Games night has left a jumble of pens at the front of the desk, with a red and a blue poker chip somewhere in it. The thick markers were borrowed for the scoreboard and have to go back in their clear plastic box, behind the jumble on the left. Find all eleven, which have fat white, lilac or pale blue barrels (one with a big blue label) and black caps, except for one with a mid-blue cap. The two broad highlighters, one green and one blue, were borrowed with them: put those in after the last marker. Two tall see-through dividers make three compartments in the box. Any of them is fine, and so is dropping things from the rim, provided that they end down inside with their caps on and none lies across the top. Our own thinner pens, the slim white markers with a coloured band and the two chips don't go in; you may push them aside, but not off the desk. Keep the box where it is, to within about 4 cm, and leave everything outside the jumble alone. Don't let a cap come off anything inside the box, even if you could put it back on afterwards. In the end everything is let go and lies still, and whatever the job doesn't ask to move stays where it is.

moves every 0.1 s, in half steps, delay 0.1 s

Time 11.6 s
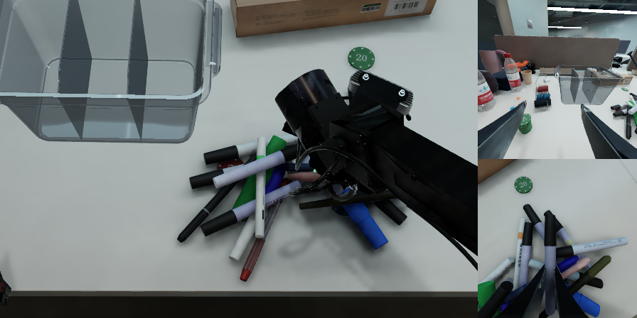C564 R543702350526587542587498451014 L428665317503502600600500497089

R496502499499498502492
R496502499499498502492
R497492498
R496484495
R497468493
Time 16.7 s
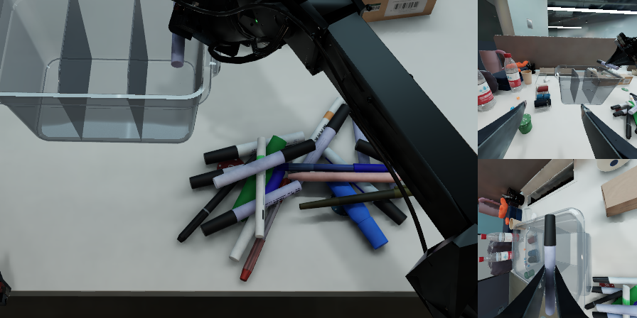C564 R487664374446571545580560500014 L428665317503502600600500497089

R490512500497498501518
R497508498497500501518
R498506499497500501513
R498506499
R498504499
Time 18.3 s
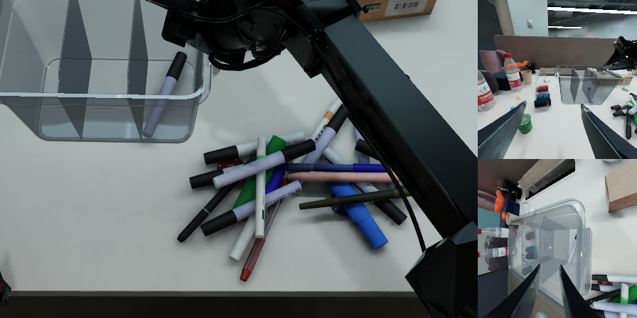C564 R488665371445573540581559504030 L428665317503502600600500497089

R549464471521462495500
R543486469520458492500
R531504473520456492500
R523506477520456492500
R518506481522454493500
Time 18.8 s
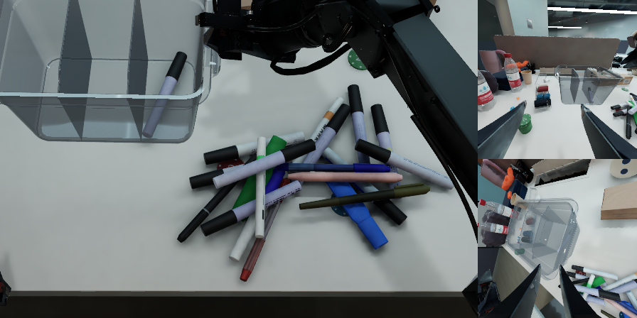C564 R499662365438572532578553533030 L428665317503502600600500497089

R519508479522456493500
R520512477520456492500
R519512479520456492500
R519512479520454492500
R517518478517454492500
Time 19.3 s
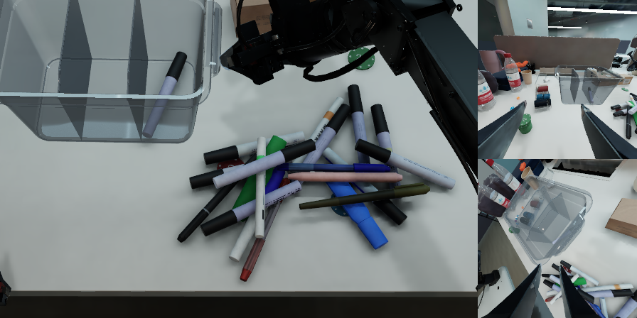C564 R503665362433571522565541564030 L428665317503502600600500497089

R516522480516456491500
R516522480516456491500
R516520480517456492500
R516520480517454492500
R516522480517454492500
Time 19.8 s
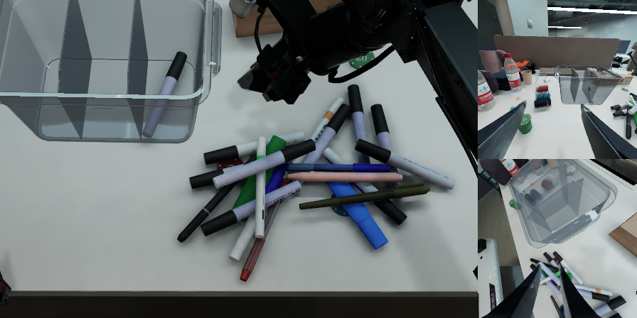C564 R507669358433574509542527586030 L428665317503502600600500497089

R517522478516454491500
R517520478514456493500
R517520478514456493500
R519522476514456493500
R519522476514456493500
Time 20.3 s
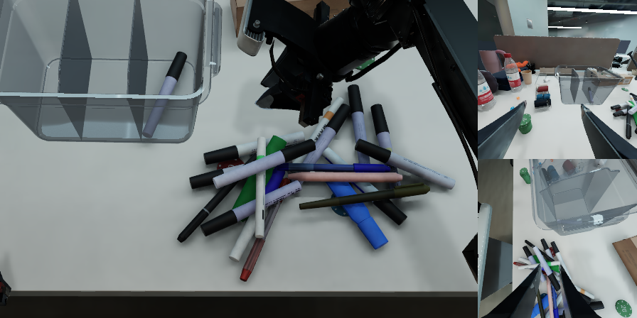C564 R512674355438578498513513598030 L428665317503502600600500497089

R519522479516456491500
R522524481516456491500
R522522481514460490500
R520520482511466491500
R516516484510472492500
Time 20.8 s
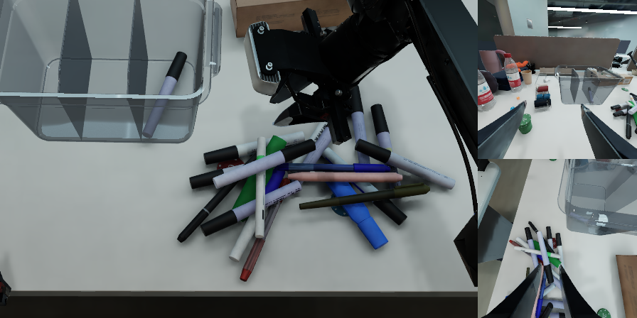C564 R516679352444582489482501598030 L428665317503502600600500497089

R511510488505482496500
R511510488503482495500
R512512486503480495500
R513516485505478493500
R512514486505480493500
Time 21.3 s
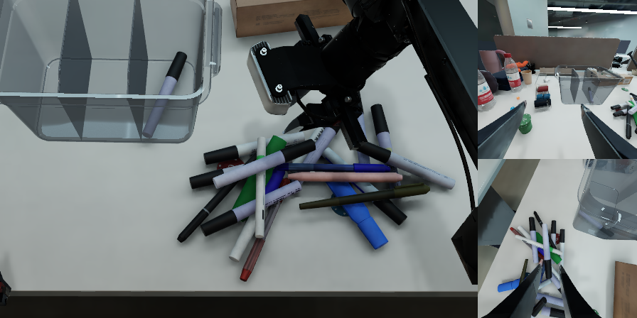C564 R518681351449585486466495594030 L428665317503502600600500497089

R508510488501486496500
R507508490497494498500
R504504491
R503502492
R503502492
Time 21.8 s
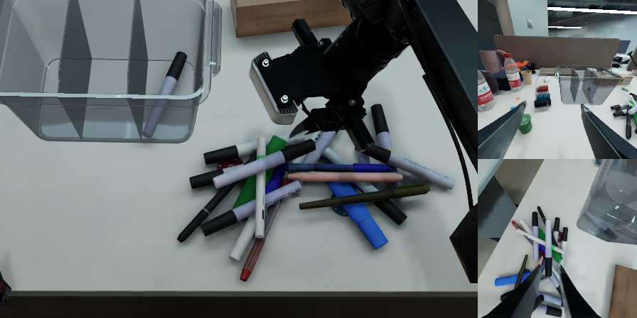C564 R519682350451586485460493591030 L428665317503502600600500497089

R503502492
R502502494
R501502496
hold
hold
hold
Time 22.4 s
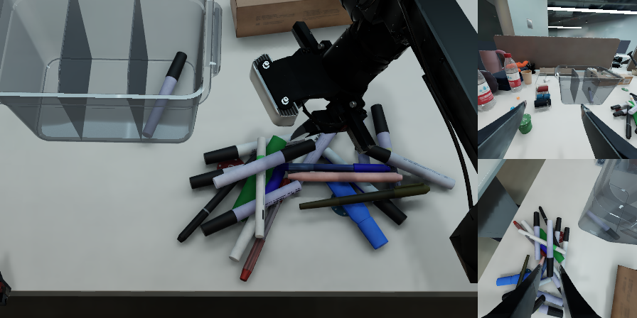C564 R520683349452586484460495591030 L428665317503502600600500497089

hold
R501526498495500497500
R504552498490498493500
R496570495490498493500
R486572493495500497500
R479552495
R477534499
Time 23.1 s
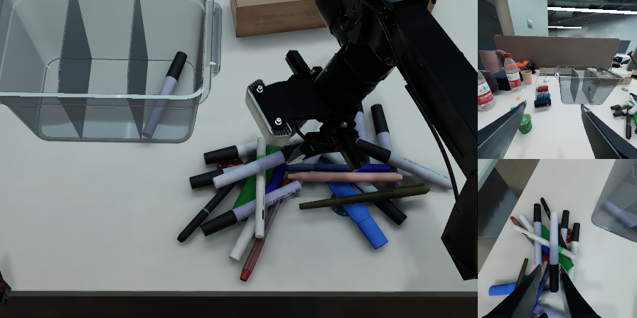C564 R519696347455586477459503591030 L428665317503502600600500497089

R483516503
R489506502
R493500503
R496496502
R498492503503500499476
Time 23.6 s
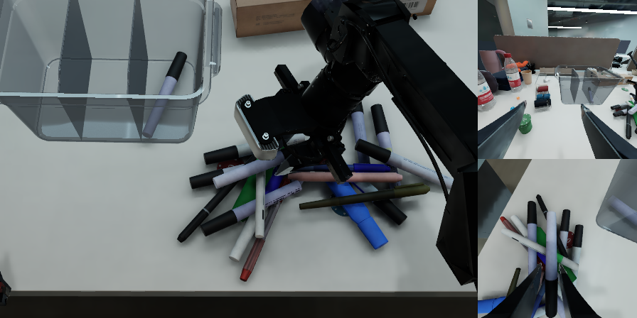C564 R517700346455586477459502591030 L428665317503502600600500497089

R498492503503500499476
R497492505503500499487
R498494503503500499492
R499496502500500500492
R500498500500500500492
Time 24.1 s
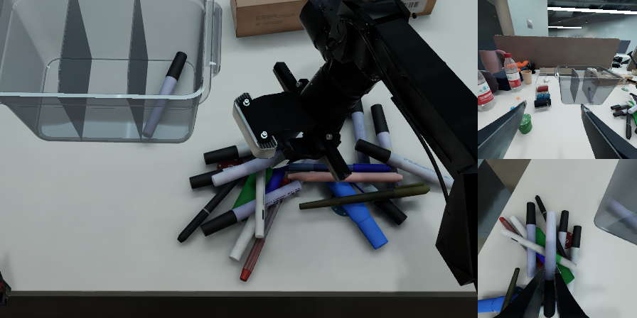C564 R516700347455587478459501591015 L428665317503502600600500497089

R502490501
R504482501
R506466502
R509456501
R507442500503500502490
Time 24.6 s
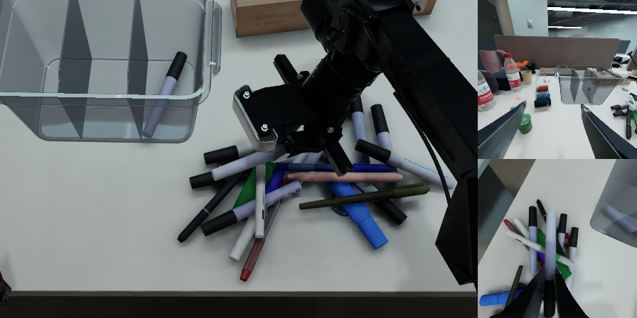C564 R516695347455587479459501591015 L428665317503502600600500497089

R508434498507500505490
R504426501512500508490
R502424501515500510490
R500452500509498508490
R498480499504498505490
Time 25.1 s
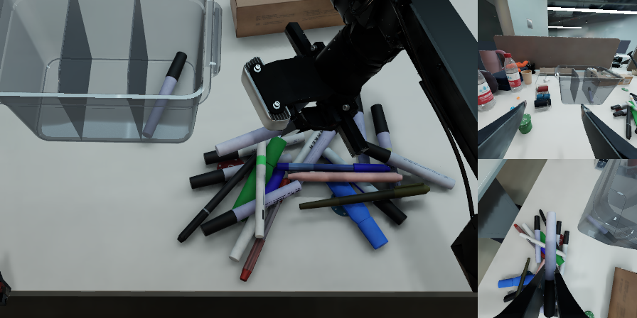C564 R517679348452586486459492591015 L428665317503502600600500497089

hold
hold
hold
hold
R492480504498506506490
R487462508497514508490
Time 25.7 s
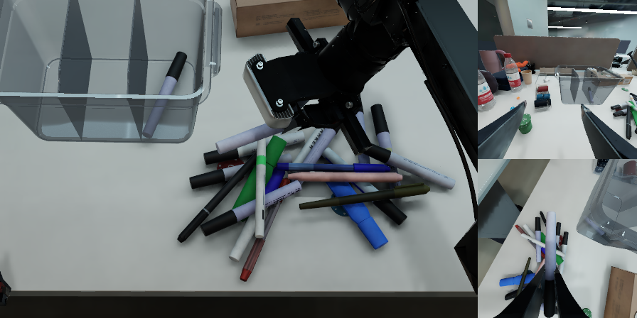C564 R517678348451586487459491591015 L428665317503502600600500497089

R480446511492526512490
R478446511486534510490
R475454512480538511490
R475468512476540510490
R473482511474540509490
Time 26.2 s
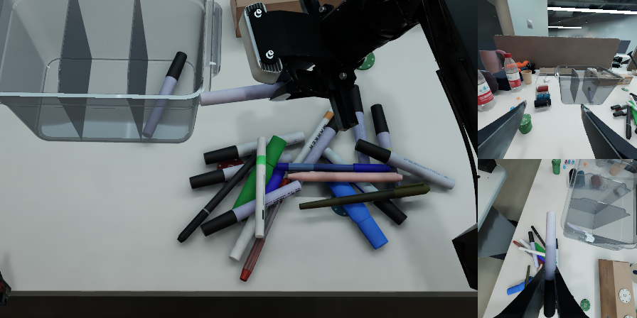C564 R513665351442581495481493598015 L428665317503502600600500497089

R472486512476540510490
R472486517478540511490
R473486518479540510490
R472484517479540510490
R473486515480540508490
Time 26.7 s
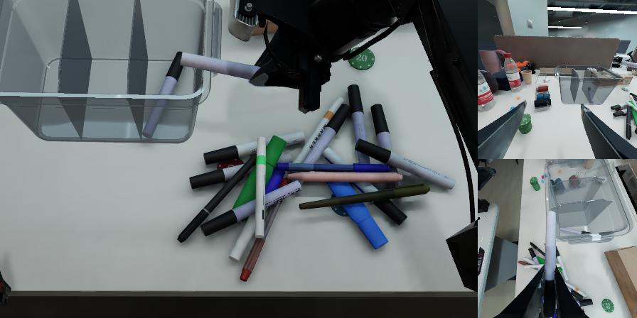C564 R508662355436577499511510599015 L428665317503502600600500497089

R472488517480540508490
R473490518482540509490
R475494519483542510490
R475492522484542509490
R475492526487542508490
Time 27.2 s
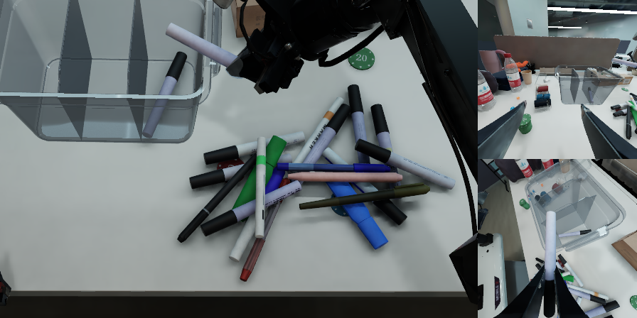C564 R502661357433574507539527588015 L428665317503502600600500497089

R476494525486542510490
R478496526486544510490
R476494527486544510490
R474494528487542508490
R475496526487542508490
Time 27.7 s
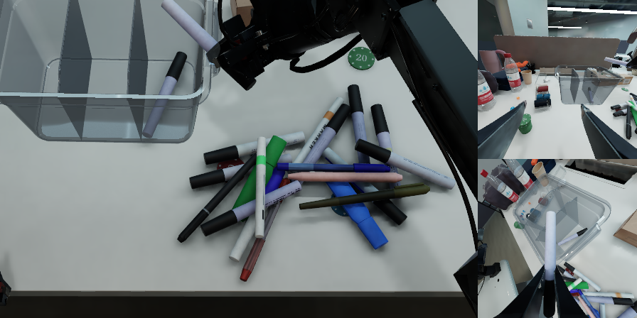C564 R497661361432571518561541567015 L428665317503502600600500497089

R475498526487544508490
R474500528486544510490
R472496530486544510490
R472500530486544510490
R470508533487544508490
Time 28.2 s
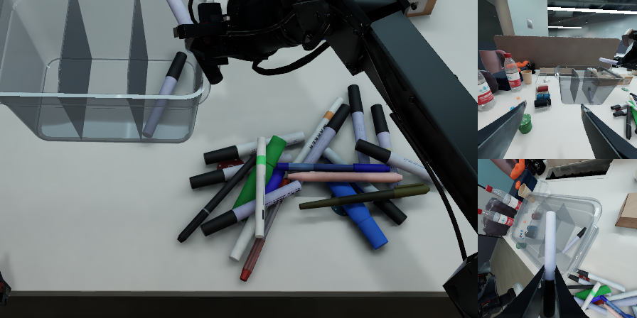C564 R491661364436570530576552540015 L428665317503502600600500497089

R469512535487544508490
R479508527491530506490
R483506525494524505490
R483508525497522505490
R483512522496520502490
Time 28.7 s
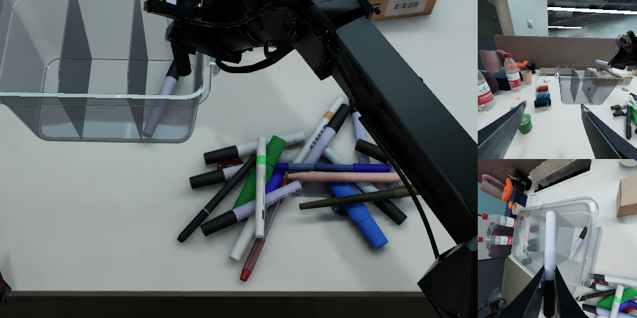C564 R486663369440571538579559515015 L428665317503502600600500497089

R482510519499516502490
R488508518499516502490
R492506516499512502490
R492506516500510500490
R492508516500510500490
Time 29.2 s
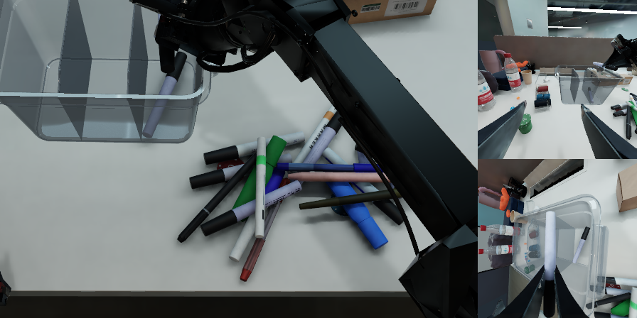C564 R482665371443571540579561505015 L428665317503502600600500497089

R490512515500510500490
R492510512501506498517
R498504511503504499517
R500500507503504499513
R500500507
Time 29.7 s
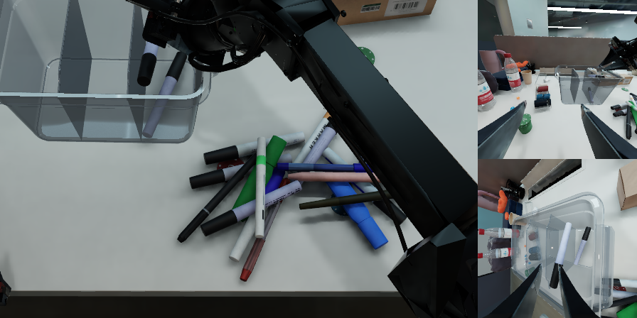C564 R481667372444572541579561502029 L428665317503502600600500497089

R500498510
R500498510
R500496507
R499498504
hold
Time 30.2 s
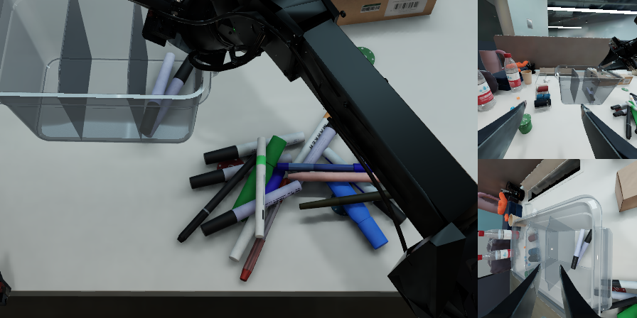C564 R481667373445572542579561501030 L428665317503502600600500497089

hold
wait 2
R514494497501496498500
R527486492502494497500
R549474485505488496496
R565462484507486497500
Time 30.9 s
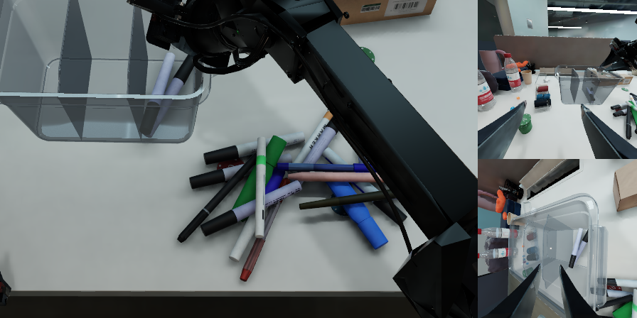C564 R484667371445573541580559503030 L428665317503502600600500497089

R570466482507486497500
R567474480505486496500
R566484477504486498500
R567490476504484498500
R566498477505482496500
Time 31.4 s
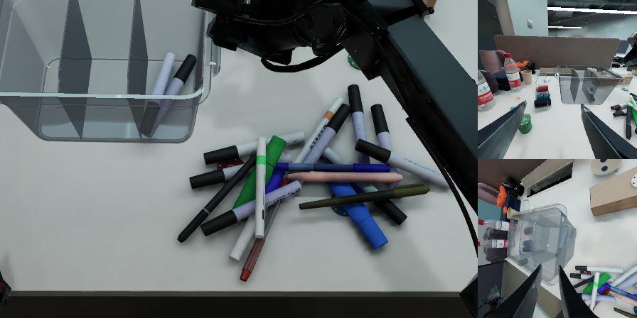C564 R500661367444573539581557512027 L428665317503502600600500497089

R567502480508480496500
R566508477509476494500
R565512476509472494500
R562516477510468492500
R560524476510466492500
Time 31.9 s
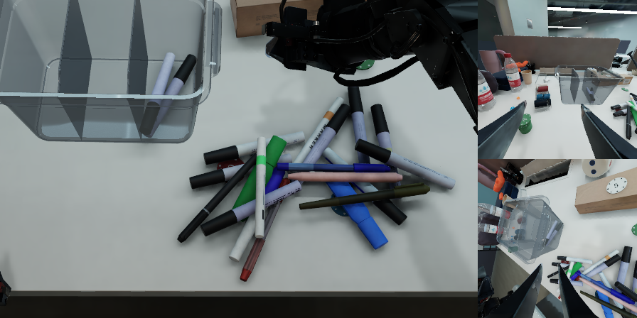C564 R517664363442574534581552527027 L428665317503502600600500497089

R560530473510462490500
R560530473510460490500
R558530472511460488500
R558532472511458491500
R558532472511458491500
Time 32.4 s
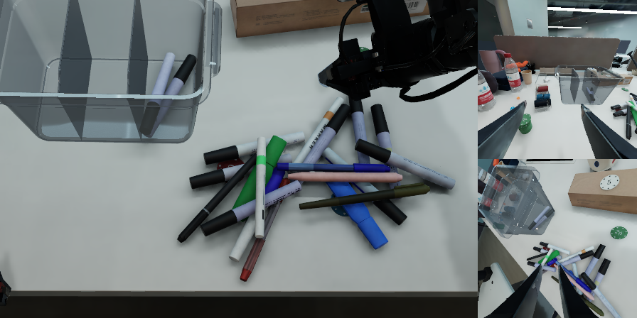C564 R532671359441577525575541552027 L428665317503502600600500497089

R558534472510458490500
R557538469508460488500
R557540469507460490500
R557538469507460493500
R556540471507460493500
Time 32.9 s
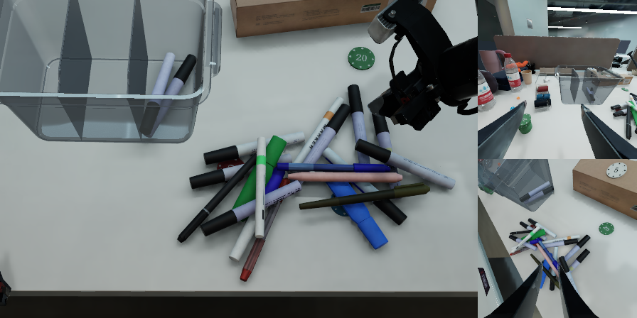C564 R547678355444581516560527575027 L428665317503502600600500497089

R551536472506462492500
R544530474505466493500
R537524477503472495500
R521514483501484498500
R515512486499488497500
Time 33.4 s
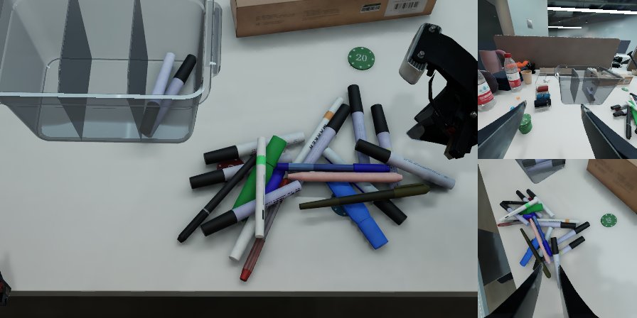C564 R558685351446584508542518589027 L428665317503502600600500497089

R516514484499488497500
R518514484498488499500
R517514485496490499500
R515512486496490499500
R510510485498490499500
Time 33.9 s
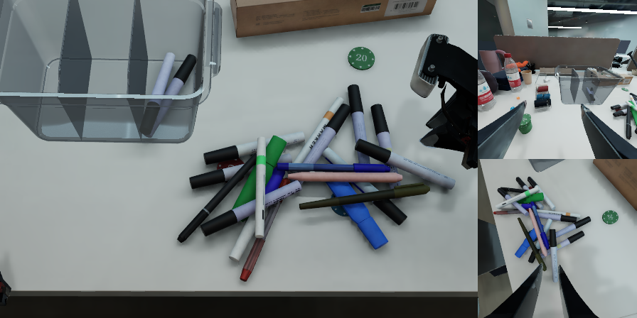C564 R562688350448585506535515592027 L428665317503502600600500497089

R512508486498492499500
R512510486497492501500
R506506487496496502500
R501504488494498501500
R498504489494498501500
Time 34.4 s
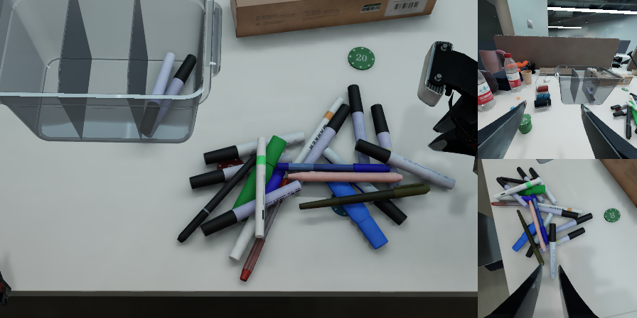C564 R565689349449586505531512594027 L428665317503502600600500497089

R498502489493500503500
R498502489495500504500
R498502489495500504500
R496502492
R496500495
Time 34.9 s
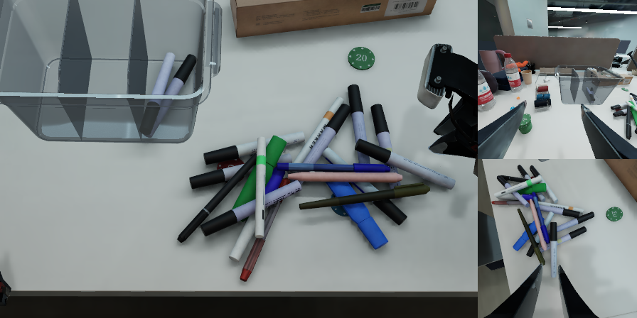C564 R565689349450586504531513594027 L428665317503502600600500497089

hold
hold
hold
hold
R499528502
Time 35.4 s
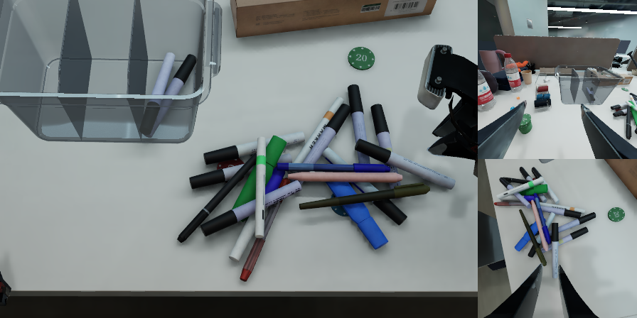C564 R564689348448586504530514594027 L428665317503502600600500497089

R496554502
R488568507
R476566510
R473550511
R478538511
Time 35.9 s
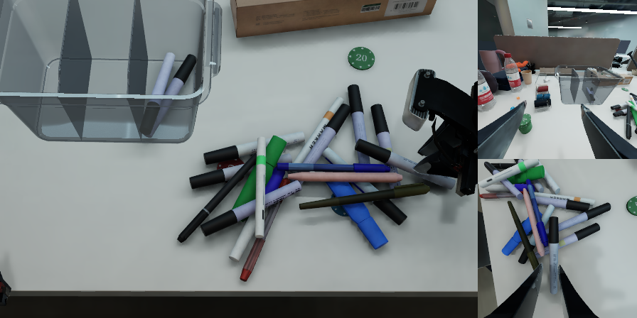C564 R562702347448585502530516594027 L428665317503502600600500497089

R488522511
R493514507
R497506505
R499504504
R498502503501500498479
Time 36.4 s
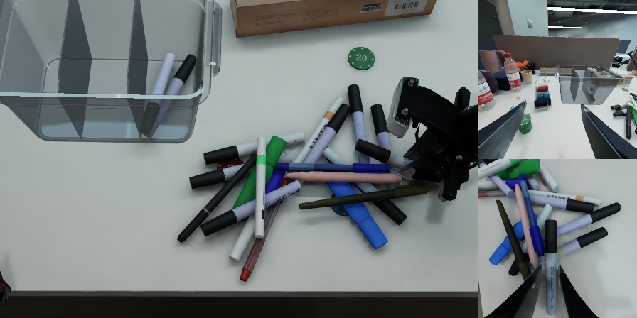C564 R559706348448585503530515594027 L428665317503502600600500497089

R499502502501500498479
R499502502499500497490
R501502503499500497492
R501502503501500498492
R502502501501500498492
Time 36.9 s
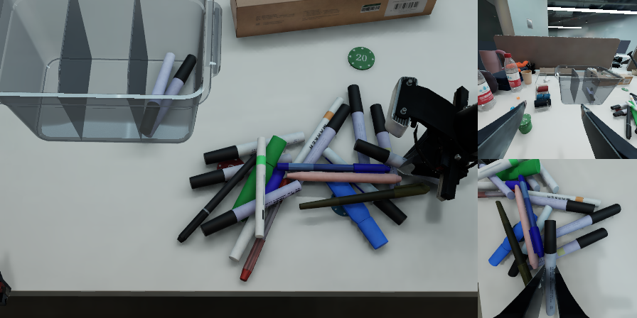C564 R559706348448585503530515594015 L428665317503502600600500497089

R504492501
R506482499
R507466500498502499490
R507450500
R501434503499510504490
R496426502497518508490
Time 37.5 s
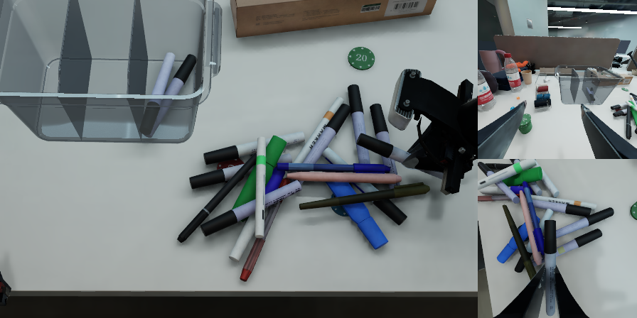C564 R560701349449586503531516594015 L428665317503502600600500497089

R487426505494528513490
R478430507490536518490
R473434508489538519490
R473434508489538519490
R472432510490538518490
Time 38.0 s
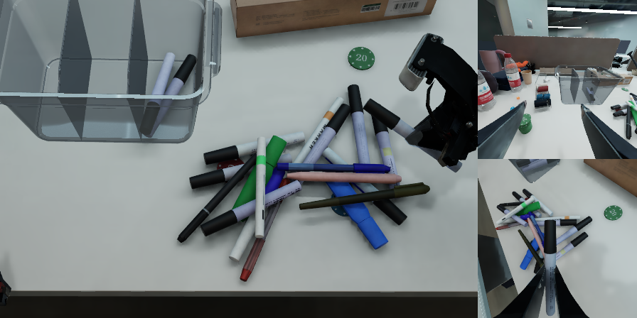C564 R557688350444582510551525583015 L428665317503502600600500497089

R472432512490538518490
R480452511497526512490
R489474505500512507490
R495486504502502504490
R496490502
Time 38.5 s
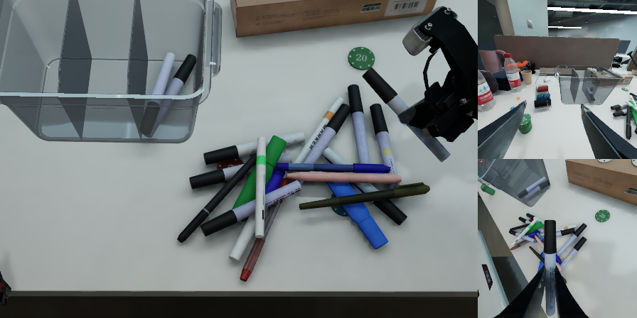C564 R554679352441579517564533569015 L428665317503502600600500497089

R497490501
R497490501
R497492501
R497492501
R499494502
hold
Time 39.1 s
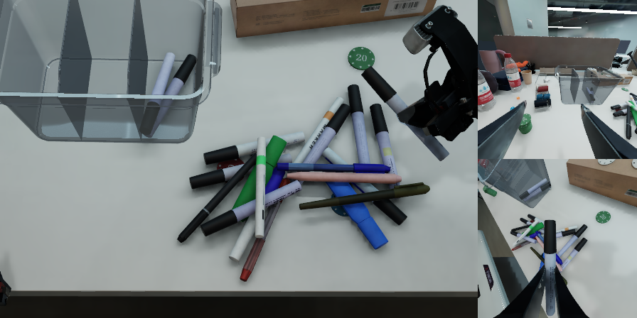C564 R553678352440578517564533570015 L428665317503502600600500497089

hold
hold
R483490503499504502490
R469478510498508503490
R452466518498514506490
R447462522497518508490
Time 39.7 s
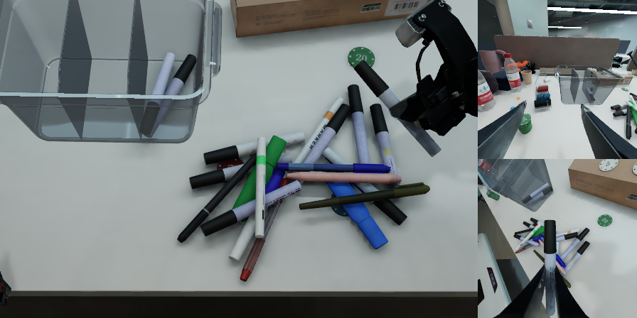C564 R549675352439577518565535568015 L428665317503502600600500497089

R444462525495520507490
R444462525495520504490
R446464526495520504490
R449468526495520504490
R449472528495520504490
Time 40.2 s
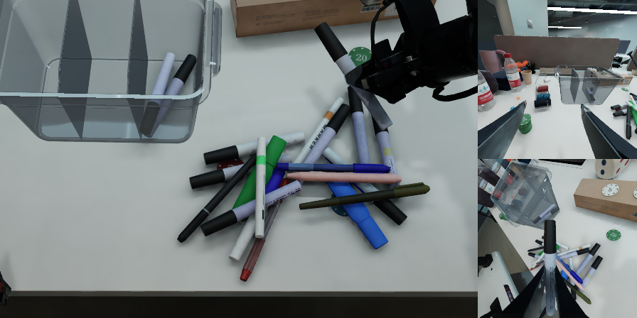C564 R535664357437574524570541559015 L428665317503502600600500497089

R449472528493522503490
R446470529493522503490
R446470529495522504490
R448474527493522503490
R448476527493522503490
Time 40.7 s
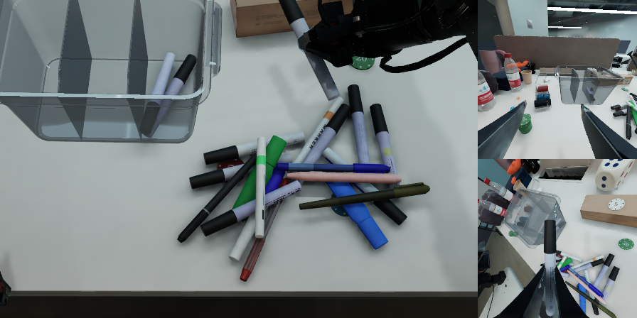C564 R521655361437572529575546548015 L428665317503502600600500497089

R446478529492522504490
R445480528492524504490
R444488529492526504490
R441492530492528504490
R440504532494528505490
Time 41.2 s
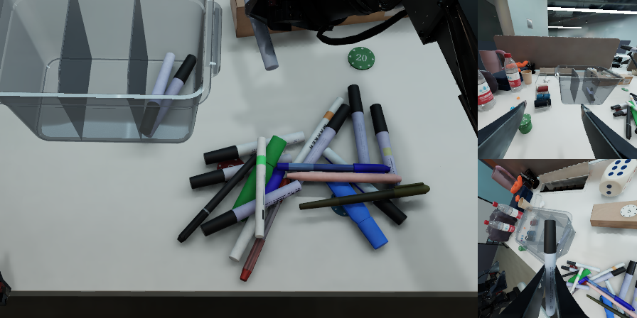C564 R506648367438570535578552534015 L428665317503502600600500497089

R440514532493530507490
R440528534494528505490
R445536535497524505490
R451548532499520504490
R463546530501516503490
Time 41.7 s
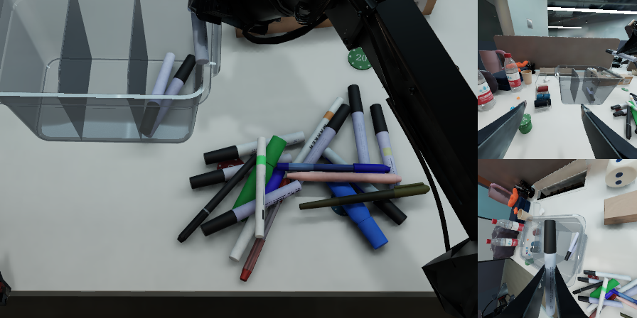C564 R492653371441570540580558516015 L428665317503502600600500497089

R475534526503512502490
R481532524503510499490
R484528520504508501490
R485528519504506501490
R488524518506506499490
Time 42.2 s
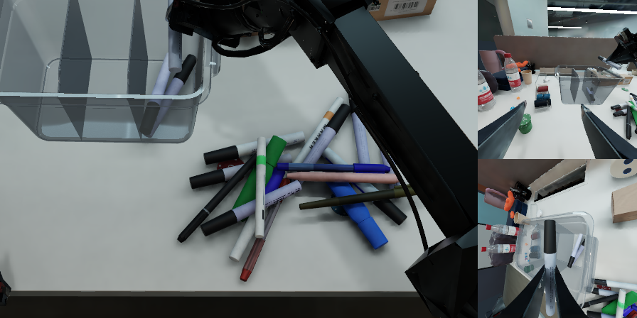C564 R486661373442569542579560512015 L428665317503502600600500497089

R490518518506506499490
R492520516504506498490
R495516514503506499490
R495516514503506499490
R494516515504506498490
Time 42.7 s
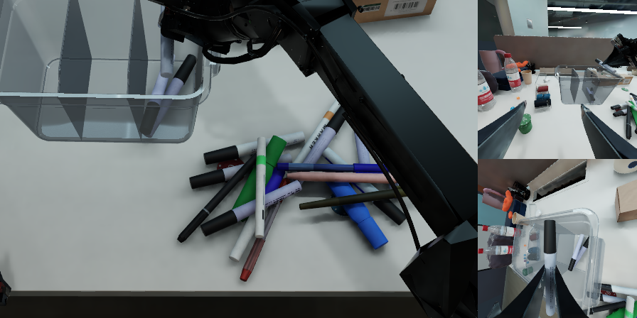C564 R484664374442569543579560511015 L428665317503502600600500497089

R493516514504504498490
R495514511504504498518
R498504513506504499518
R501500513506504499513
R502500511506504499500
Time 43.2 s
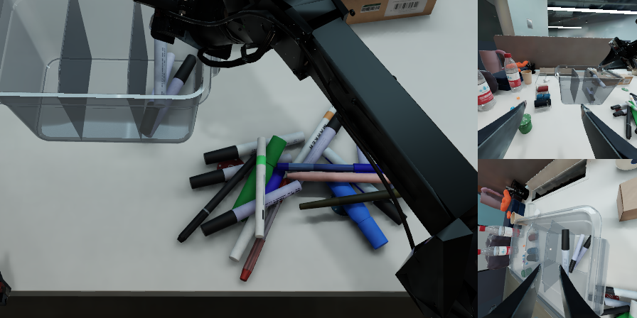C564 R482666374442569543580560510030 L428665317503502600600500497089

R502502511504504498500
R502502511
R502500508
R499504504
R501504503
